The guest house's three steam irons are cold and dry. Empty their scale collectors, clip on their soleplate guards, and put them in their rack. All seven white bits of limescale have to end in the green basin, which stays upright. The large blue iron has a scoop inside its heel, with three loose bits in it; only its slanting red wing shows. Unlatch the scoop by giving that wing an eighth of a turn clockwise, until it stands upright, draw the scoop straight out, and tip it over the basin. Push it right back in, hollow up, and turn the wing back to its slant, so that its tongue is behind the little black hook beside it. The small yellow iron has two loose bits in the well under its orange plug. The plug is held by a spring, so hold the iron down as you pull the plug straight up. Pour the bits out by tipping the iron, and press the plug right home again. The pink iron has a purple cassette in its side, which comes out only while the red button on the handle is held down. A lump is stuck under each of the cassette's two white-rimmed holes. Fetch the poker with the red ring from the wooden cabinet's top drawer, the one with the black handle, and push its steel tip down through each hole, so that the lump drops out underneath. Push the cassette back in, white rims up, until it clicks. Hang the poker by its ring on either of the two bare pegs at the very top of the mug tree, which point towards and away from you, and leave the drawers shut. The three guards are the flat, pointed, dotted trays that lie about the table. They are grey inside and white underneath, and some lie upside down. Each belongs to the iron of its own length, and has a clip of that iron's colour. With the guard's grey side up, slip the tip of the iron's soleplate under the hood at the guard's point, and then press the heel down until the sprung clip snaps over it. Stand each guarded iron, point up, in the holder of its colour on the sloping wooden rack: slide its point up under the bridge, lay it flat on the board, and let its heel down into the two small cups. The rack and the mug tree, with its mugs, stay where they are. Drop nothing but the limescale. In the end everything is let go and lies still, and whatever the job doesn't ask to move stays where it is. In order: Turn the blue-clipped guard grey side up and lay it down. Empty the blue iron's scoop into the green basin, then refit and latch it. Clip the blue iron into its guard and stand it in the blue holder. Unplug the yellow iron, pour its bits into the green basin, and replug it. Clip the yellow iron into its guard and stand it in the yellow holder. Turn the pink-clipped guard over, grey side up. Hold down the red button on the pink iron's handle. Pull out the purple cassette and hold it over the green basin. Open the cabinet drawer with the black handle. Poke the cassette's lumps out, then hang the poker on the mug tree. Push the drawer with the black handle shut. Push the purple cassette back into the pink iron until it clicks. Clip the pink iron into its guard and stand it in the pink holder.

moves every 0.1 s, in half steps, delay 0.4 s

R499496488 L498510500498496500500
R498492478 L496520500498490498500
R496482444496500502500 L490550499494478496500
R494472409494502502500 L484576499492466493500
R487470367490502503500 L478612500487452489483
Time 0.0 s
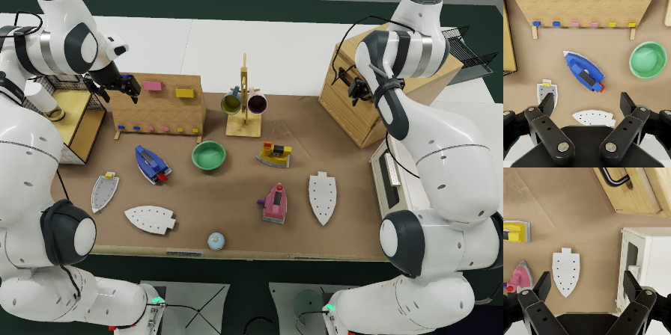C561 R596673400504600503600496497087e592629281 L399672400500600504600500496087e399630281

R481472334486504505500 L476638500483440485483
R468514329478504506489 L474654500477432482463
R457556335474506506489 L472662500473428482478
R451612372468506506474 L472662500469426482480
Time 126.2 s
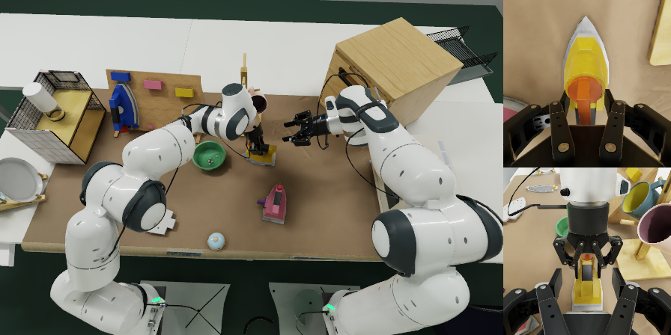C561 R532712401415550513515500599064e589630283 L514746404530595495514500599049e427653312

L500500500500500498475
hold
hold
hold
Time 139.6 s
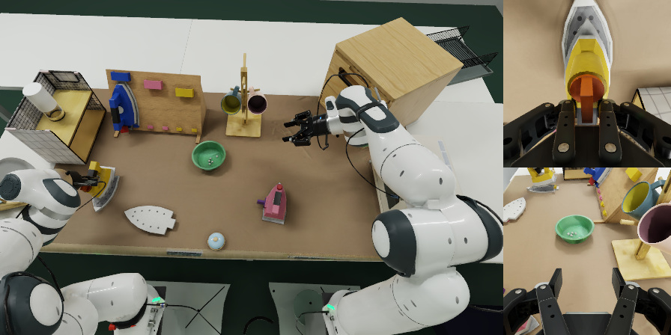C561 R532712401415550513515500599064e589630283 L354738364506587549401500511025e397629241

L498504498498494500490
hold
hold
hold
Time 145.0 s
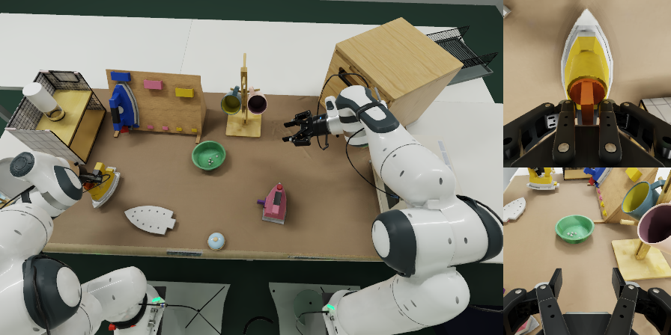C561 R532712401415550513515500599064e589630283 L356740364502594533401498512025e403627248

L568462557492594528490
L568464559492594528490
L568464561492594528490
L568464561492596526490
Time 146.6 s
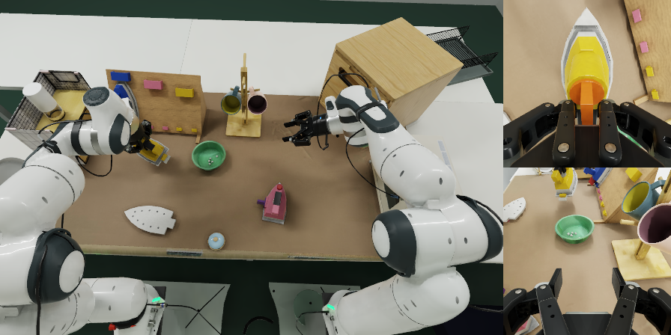C561 R532712401415550513515500599064e589630283 L404724394503598519550482585025e400627267

L564458566497598520490
L560464566499592518490
L556468566501586518490
L538488565505564514490
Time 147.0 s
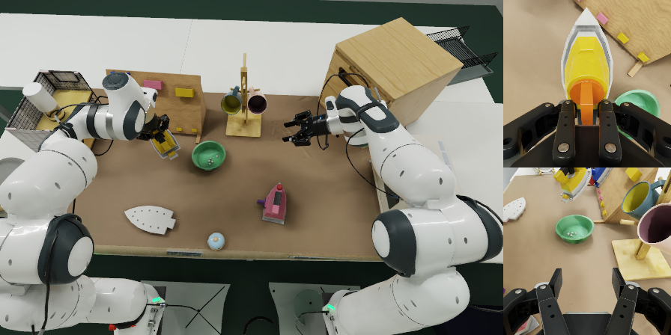C561 R532712401415550513515500599064e589630283 L415721401503599517582488555025e401628274

L524506562511544511490
L508522559516526507490
L498530556522514505490
L495528548522508503490
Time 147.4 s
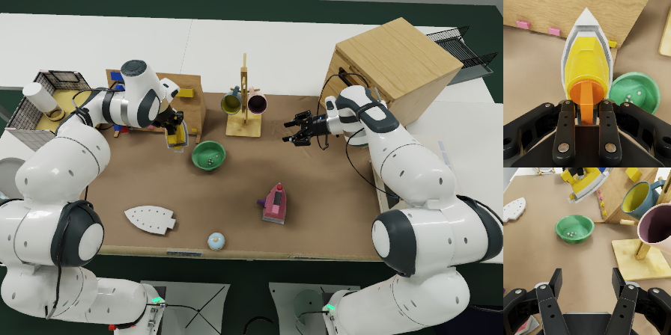C561 R532712401415550513515500599064e589630283 L427719411503599516600496507025e403631284

L493524540520506503490
L492512528516504503490
L491500519514504503490
L489490511510502505490
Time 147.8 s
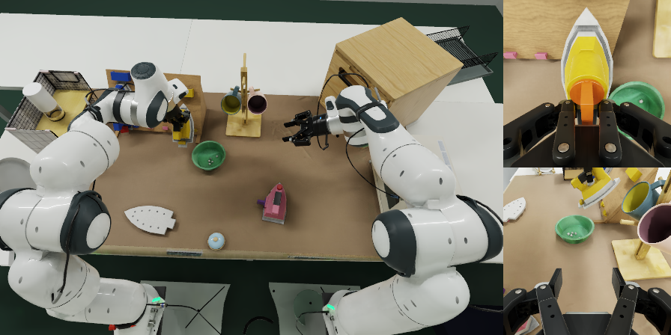C561 R532712401415550513515500599064e589630283 L430724419503597523600498494025e404633290

L487484507508502505490
L488480503506502504490
L488480503
L488480501
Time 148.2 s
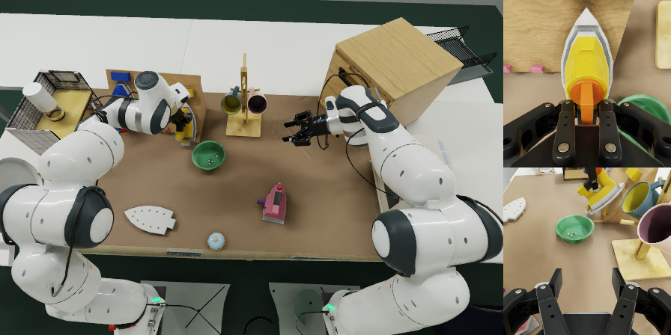C561 R532712401415550513515500599064e589630283 L431729423504596529600498492025e404634293

L488480501
L488482499
L490484497
L494486496
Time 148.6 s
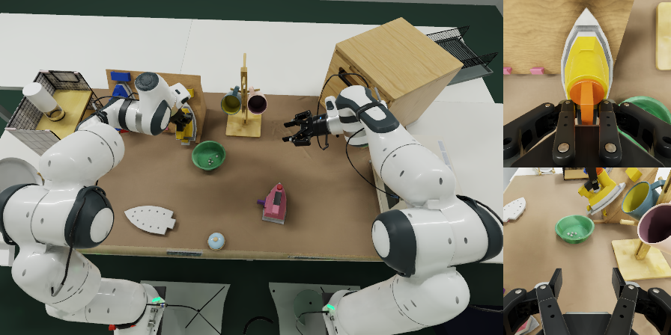C561 R532712401415550513515500599064e589630283 L431729424504595530600498492025e404634293

L496492494
L498498494
L500504494
L500504496
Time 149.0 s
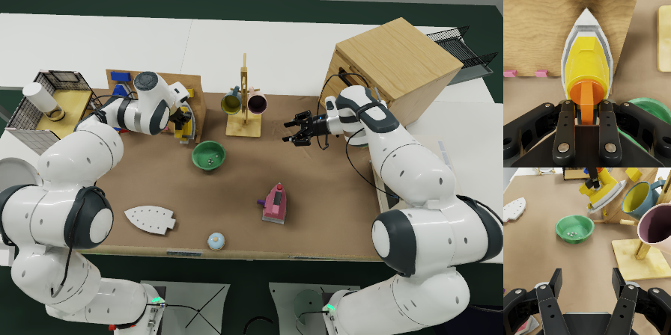C561 R532712401415550513515500599064e589630283 L430728424503595532600500492025e404634292

L500504498
hold
hold
hold
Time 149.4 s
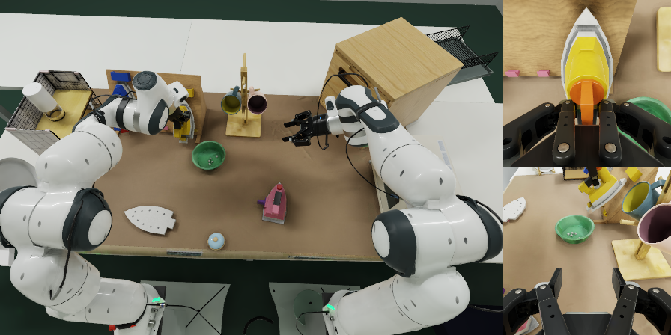C561 R532712401415550513515500599064e589630283 L429727424503595532600500492025e404634291

L502504504
L501508508504500500490
L503510514506500498490
L503510520510500499490
L502506524512498499490
L504502528514498499490
L504498528516498497490
L506494530516498497490
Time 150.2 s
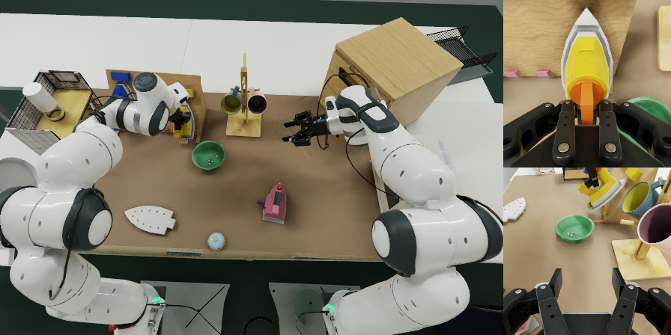C561 R532712401415550513515500599064e589630283 L429727424503594533600500491025e404634291

L506492528514496497490
L504490528514496497490
L504492526512496497490
L504490526512496497490
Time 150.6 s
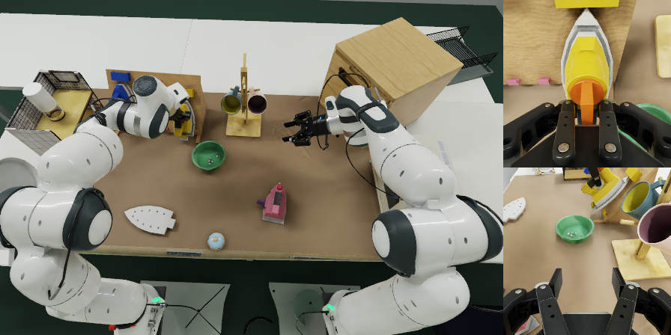C561 R532712401415550513515500599064e589630283 L430727427503592539599501490025e404634291

L504494522510496497490
L505496518506494496490
L505498514504494496490
L505498514504494496490
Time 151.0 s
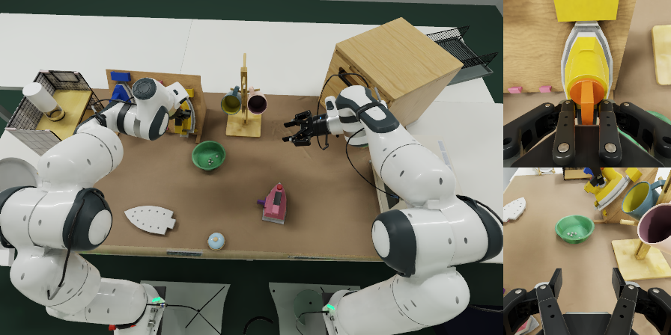C561 R532712401415550513515500599064e589630283 L430725429504590544599501489025e404634291

L505498514504496496490
L505498514504496496490
L503500512
L503502510
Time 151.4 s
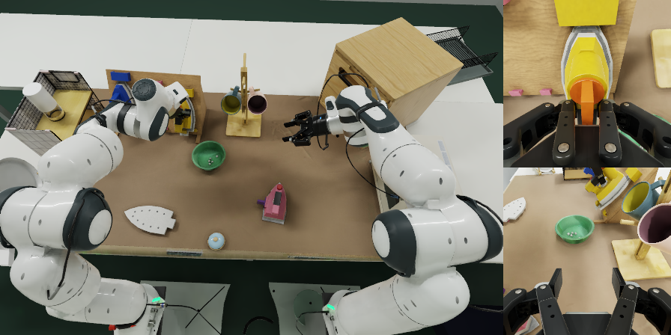C561 R532712401415550513515500599064e589630283 L430725430504589545599501490025e404634291

L502504506
L502506504
L502504504
L502502504
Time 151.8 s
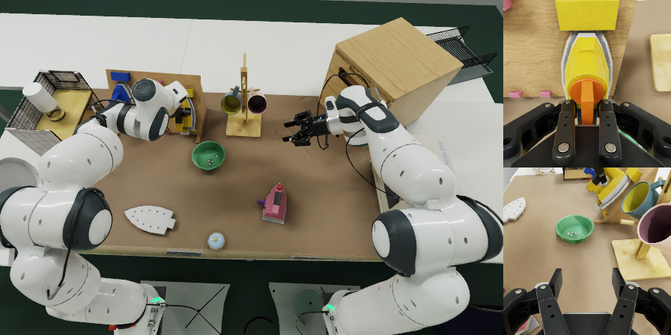C561 R532712401415550513515500599064e589630283 L430724431504588547600500491025e404634291

hold
hold
hold
hold
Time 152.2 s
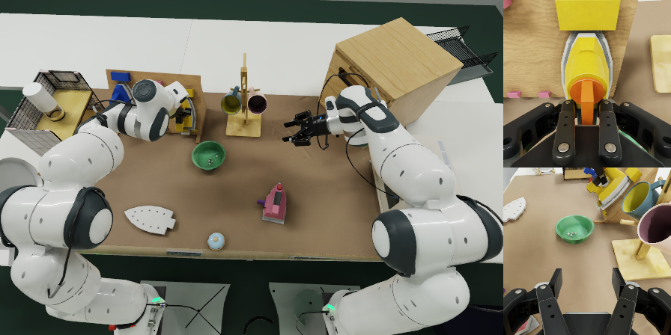C561 R532712401415550513515500599064e589630283 L430725431504588547600500492025e404634292

hold
hold
hold
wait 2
L500502500502500500490
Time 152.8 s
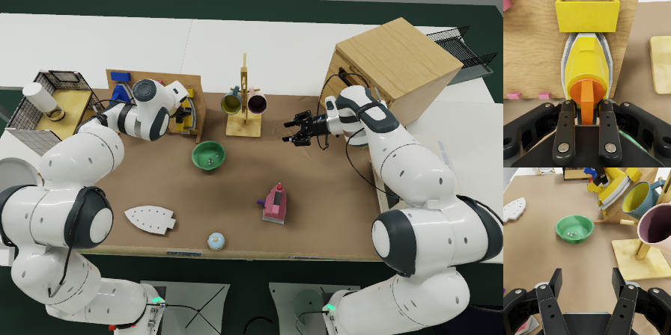C561 R532712401415550513515500599064e589630283 L430725432504588547600500491025e404634292

L498504502506500500490
L498506504508500501490
L500510504512500499490
L498512502512500499490
L498512502514500497490
L496512500512500499490
L496512500512500499490
L496512500512500499490
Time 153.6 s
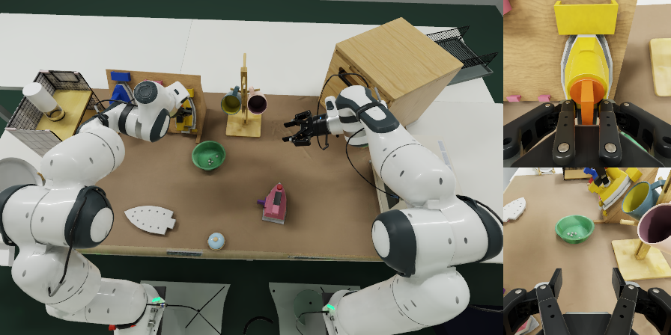C561 R532712401415550513515500599064e589630283 L431725433504587549600500491025e404634292

L498512500512500497490
L498510500512498497490
L498510498510498499490
L496508498508498499490
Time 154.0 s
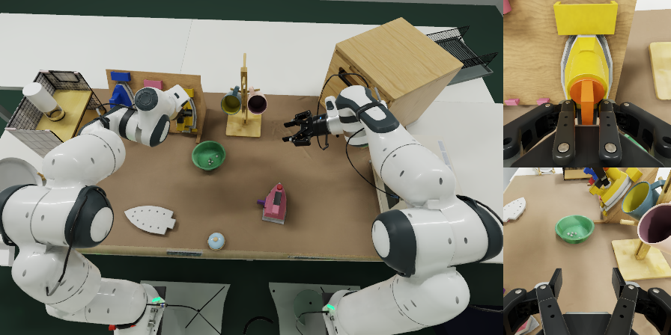C561 R532712401415550513515500599064e589630283 L431726433504584554600501491025e404634293

L496506498
L496504496
L496502496
L496502496
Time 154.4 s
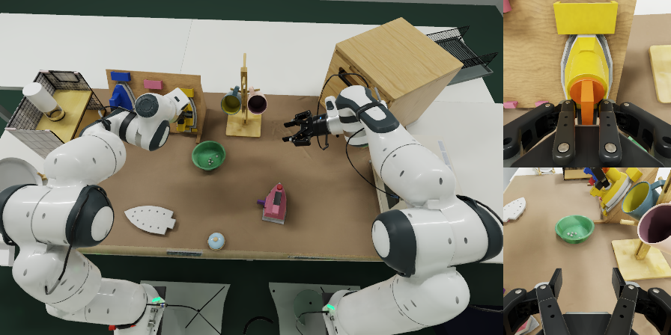C561 R532712401415550513515500599064e589630283 L431727434505581558600500492025e404635293

L496502496
L496504496
L496502494
L496500494
